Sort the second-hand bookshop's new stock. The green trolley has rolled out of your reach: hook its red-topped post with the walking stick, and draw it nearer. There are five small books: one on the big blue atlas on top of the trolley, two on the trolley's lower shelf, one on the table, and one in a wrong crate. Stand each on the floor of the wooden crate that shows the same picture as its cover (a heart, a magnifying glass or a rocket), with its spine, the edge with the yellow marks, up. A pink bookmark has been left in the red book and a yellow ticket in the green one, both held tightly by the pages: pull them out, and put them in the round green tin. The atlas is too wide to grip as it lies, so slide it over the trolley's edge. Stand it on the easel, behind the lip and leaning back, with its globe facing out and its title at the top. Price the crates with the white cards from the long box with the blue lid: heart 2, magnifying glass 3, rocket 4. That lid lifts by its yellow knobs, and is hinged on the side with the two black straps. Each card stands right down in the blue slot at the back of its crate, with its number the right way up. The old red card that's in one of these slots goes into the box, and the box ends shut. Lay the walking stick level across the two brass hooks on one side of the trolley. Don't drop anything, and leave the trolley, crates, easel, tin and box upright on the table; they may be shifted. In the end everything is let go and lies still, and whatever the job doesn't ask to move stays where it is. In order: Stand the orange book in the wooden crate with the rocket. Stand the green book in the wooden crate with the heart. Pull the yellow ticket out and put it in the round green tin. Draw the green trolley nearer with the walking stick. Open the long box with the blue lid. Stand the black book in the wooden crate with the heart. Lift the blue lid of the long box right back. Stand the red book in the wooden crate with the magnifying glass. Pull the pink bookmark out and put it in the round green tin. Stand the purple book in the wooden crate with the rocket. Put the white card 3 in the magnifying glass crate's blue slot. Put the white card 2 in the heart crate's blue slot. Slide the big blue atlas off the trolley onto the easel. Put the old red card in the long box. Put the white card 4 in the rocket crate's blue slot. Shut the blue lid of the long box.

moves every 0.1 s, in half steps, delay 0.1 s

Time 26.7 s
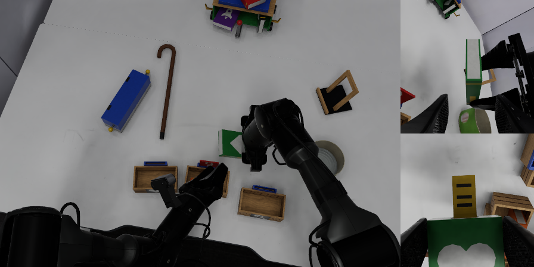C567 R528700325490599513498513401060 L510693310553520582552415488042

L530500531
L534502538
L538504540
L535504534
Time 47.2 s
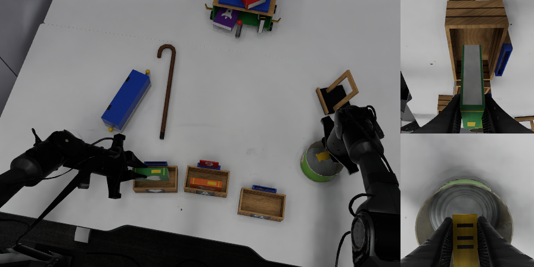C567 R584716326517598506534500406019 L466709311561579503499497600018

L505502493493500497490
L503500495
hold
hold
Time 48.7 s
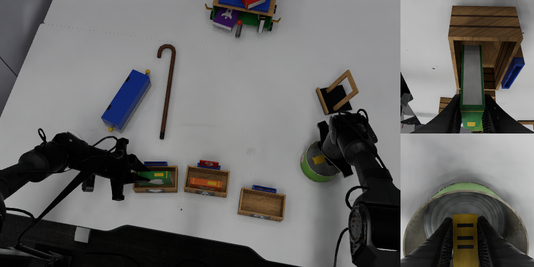C567 R584725327517598506533500406019 L467715310563577500498502600018

R497538496 L495526495
R499534494 L495522495
R499536494 L495522493
R499534492 L495520493
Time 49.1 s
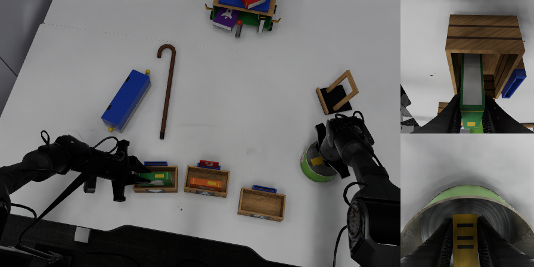C567 R584729327517598507534501406019 L467717311564577500498502600018

R499526492 L494522491
R499520492 L494524491
R499516492 L494520491
R499516492 L495516493
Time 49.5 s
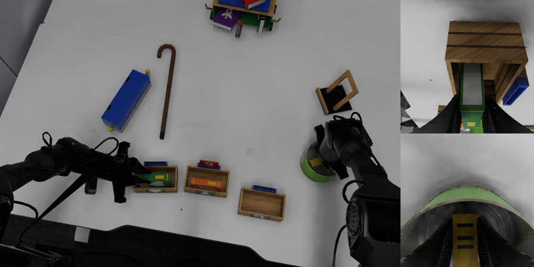C567 R584730327517598507534501406019 L467720310564577500498502600018

R499516492 L495514493
R499516492498500502514 L495512493
R499514494498500502512 L494510491
R499508496498500502509 L492510491
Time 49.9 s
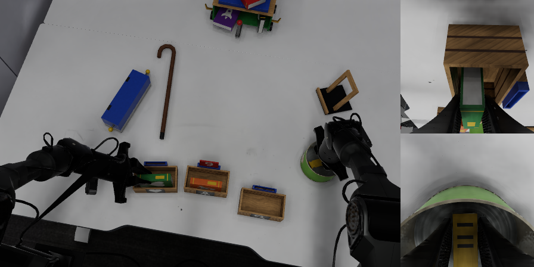C567 R584731326517598506534500406025 L467720310564577501497501600018

R498504498 L492510491
L494508491
L495506495
L497504496
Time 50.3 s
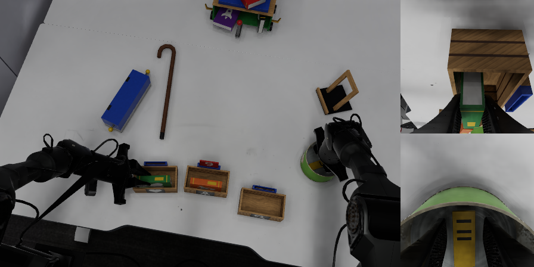C567 R584732326517598506533500406030 L466721310563578500498502600018

hold
L500500498502500500514
L500500500502500500505
hold
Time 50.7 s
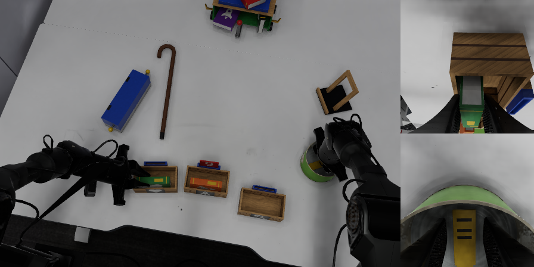C567 R584732326516599506533500406030 L466722309563578500498501600023

hold
hold
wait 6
R500478500 L500480500
R502456498 L500462500
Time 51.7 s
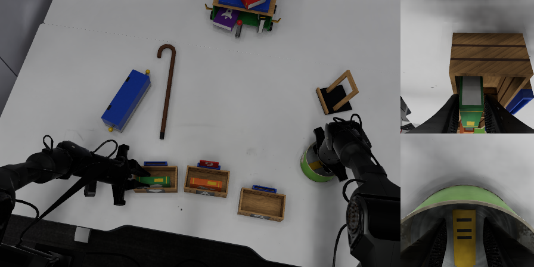C567 R584732326516599506533500406030 L466722309563578501498500600022

R502428498 L500454498
R500408502 L502452498
R500414502 L504458499
R500432502 L501472506502502500500
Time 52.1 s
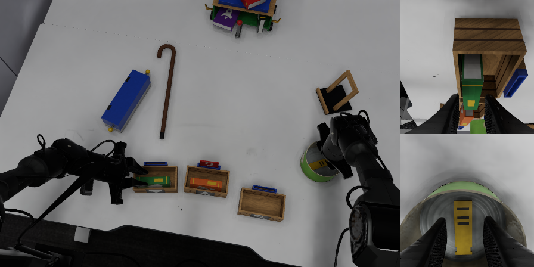C567 R584723326516599506534500406030 L465716309562578502497500600022

R500446500 L496482509506504501500
R498462500 L484486523522504506500
R498474502 L472484534534506510500
R498484502 L461484544545508514500
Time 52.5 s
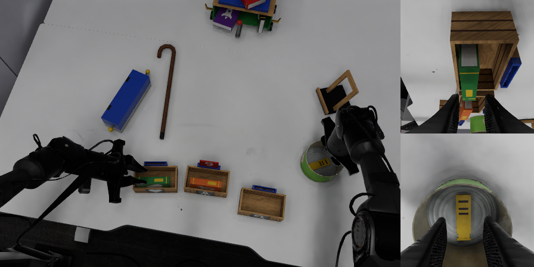C567 R584716326516599505533500406030 L465713311562578506498494600022

R498486502 L456488545548508517500
R498486502 L453490543547508522500
R498486502 L453490543545508522500
R499488504 L455488543545508524500
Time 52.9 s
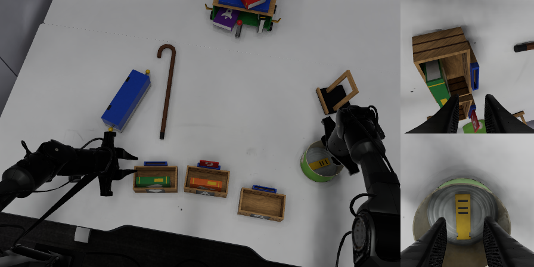C567 R584716326516599506533500406030 L458710317556580524503469595022

R498494502 L455488543544508526500
L456486545544508528504
L456486547542508529500
L458484545540510531500
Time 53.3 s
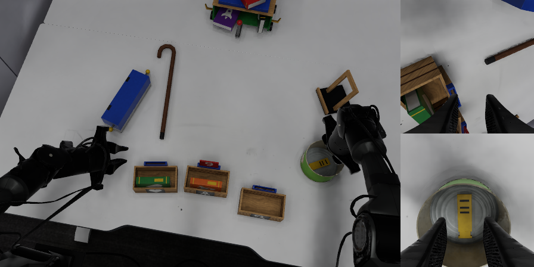C567 R584715326516598506533501406030 L452708324547579540514449585025

L461484544539510533500
L463482544539510533500
L466484545537512536500
L474484544536516538500
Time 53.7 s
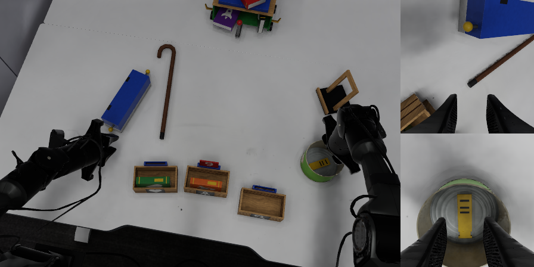C567 R584715326516598506533501406030 L446706330536576554528436572026

L478484543534514538500
L482488544530514539500
L487492547528514540500
L495494550526516542505
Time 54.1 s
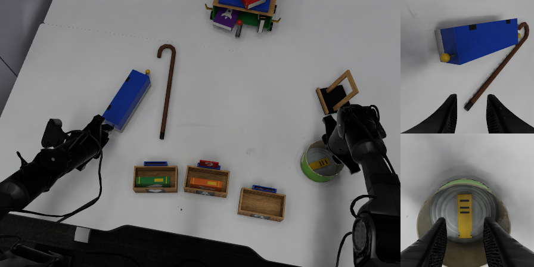C567 R584715326516598506533501406030 L442705336526572565546432557026

L500490553527520544505
L508492555525522544500
L515494556523522545500
L525498554521522545500
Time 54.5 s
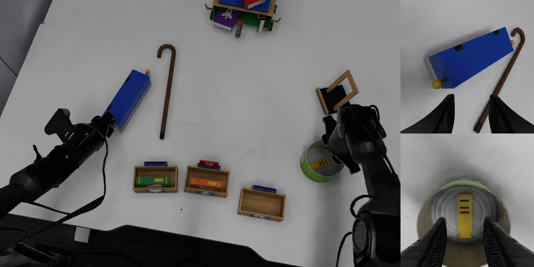C567 R584715326516598506533501406030 L442705343517569571567439543030

L530502553518522543500
L540510549516522542500
L548514548516524542500
L557522544514524542500
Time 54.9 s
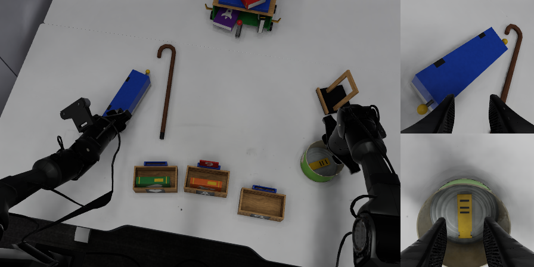C567 R584715326516598506533501406030 L447708349510566574584455528030

L563526541514526542500
L568532536514526540500
L571536531511526539500
L553524525509518527500
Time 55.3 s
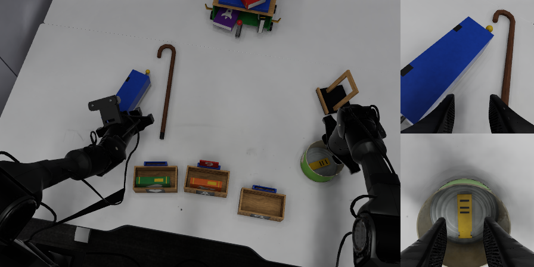C567 R584715326516598506533501406030 L456714354507564576596475513030

L550522519508516521505
L548522515508514519505
L548524515508514519500
L543520512507514517500
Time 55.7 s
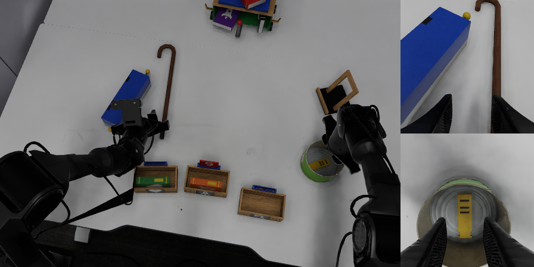C567 R584715326516598506533501406030 L464720356506563577599488502035

L531510512506508511500
L527506511505506507500
L525506512505506505500
L524506510505506505500
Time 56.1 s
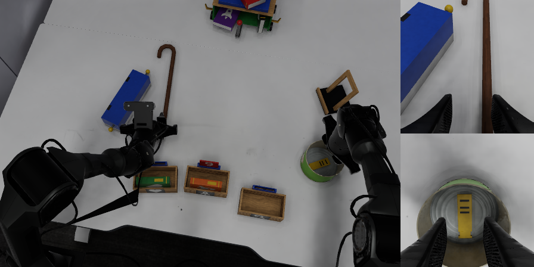C567 R584715326516598506533501406030 L468723356506563577600494497035

L524506508505506505500
L524504508507506507500
L524504510507506507500
L522504510505506505500
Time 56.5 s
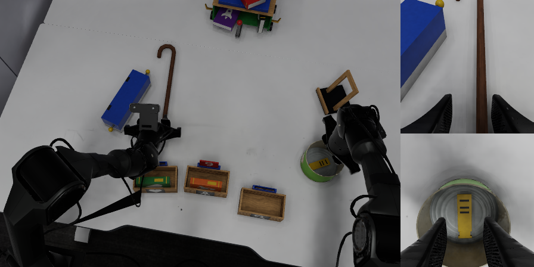C567 R584715326516598506533501406030 L470726356506563577600498494035

L518500511505504503500
L514496510
L512494510
L510494508
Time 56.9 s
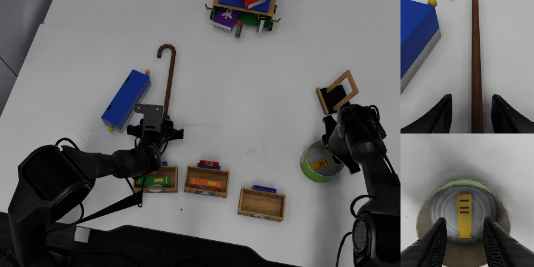C567 R584715326516599506533501406030 L472727356506563577600500492035

L510494508
L510494508
L507494507
L505496505
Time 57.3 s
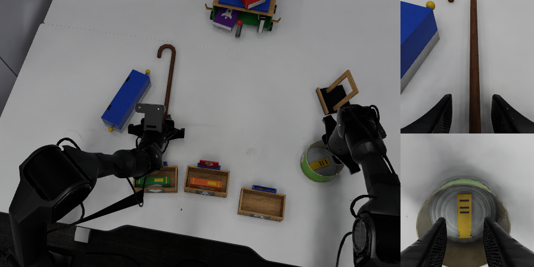C567 R584715326516599506533501406030 L473726357506562578600500492035

L503498504
hold
hold
hold
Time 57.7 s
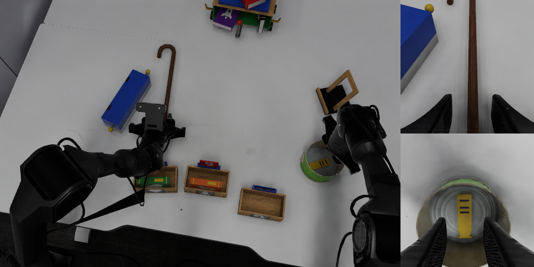C567 R584715326516599506533501406030 L473726357506562579600500492035

L501504504
L502508510
L504516520
L502522530
L501518524
L498516523
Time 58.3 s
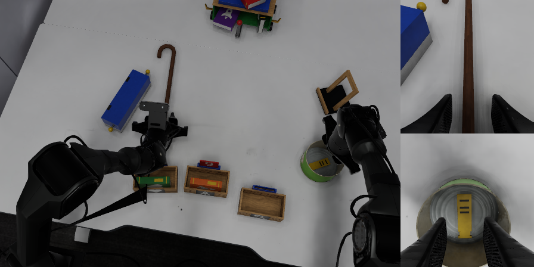C567 R584715326516599506533501406030 L474729360507561579600501491035

L498516523
L500516522
L499514518
L500512512
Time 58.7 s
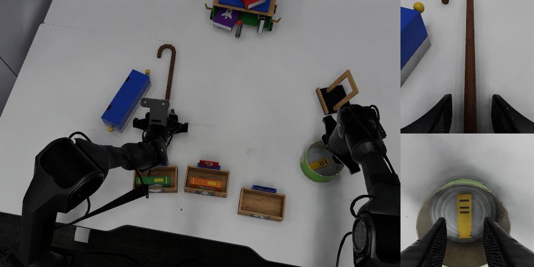C567 R584715326516599506533501406030 L474731363506561579600501491035

L500512512
L500512512
L501514514
L500512512
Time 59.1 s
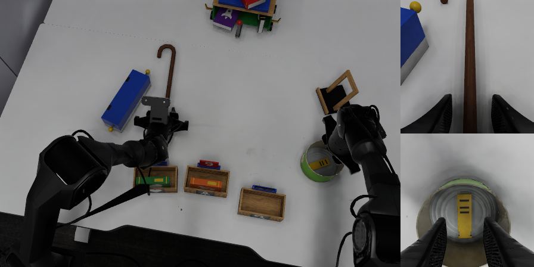C567 R584715326516599506533501406030 L475733365506561579600501491035

L499508506
L498506502
L498504500
L498504500
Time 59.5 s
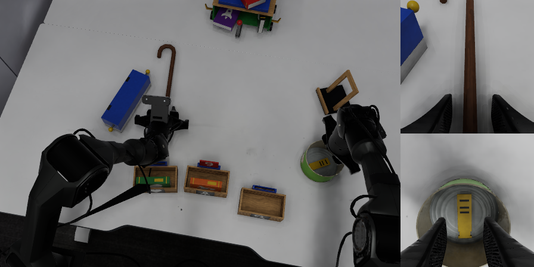C567 R584715326516599506533501406030 L475733366506561579600501491035

L498504500497500496465
L498504500498500498465
L500502500498500498481
L500502498498502500489
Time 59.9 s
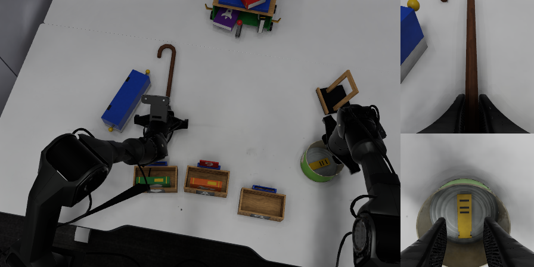C567 R584715326516599506533501406030 L474734367507561579600500491011

L500502498498502500489
L500502498498500500489
hold
hold
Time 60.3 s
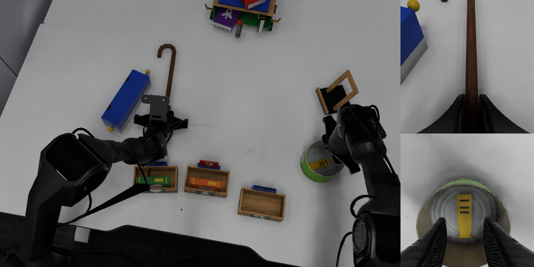C567 R584715326516599506533501406030 L474734367507561579600500491011

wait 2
L502490500
L500480500
L500454500
L498430500
L501422504504502497490
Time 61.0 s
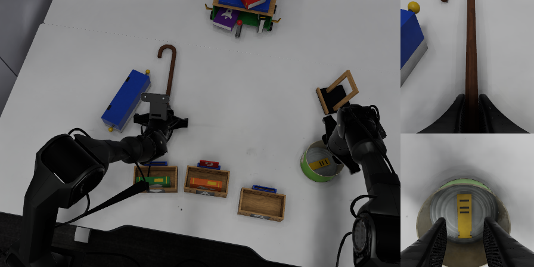C567 R584715326516599506533501406030 L475731366507563577600500491011

L505422507507502497490
L528422507508514488490
L546418506509522482490
L559404499508532478490
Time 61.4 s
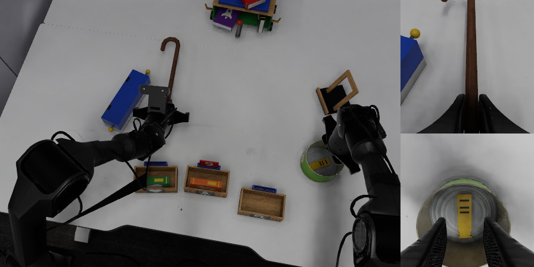C567 R584715326516599506533501406030 L476722366511563577599496488011

L562394492508536476490
L557390481504538479490
L551388470501540482490
L540394466498542490490
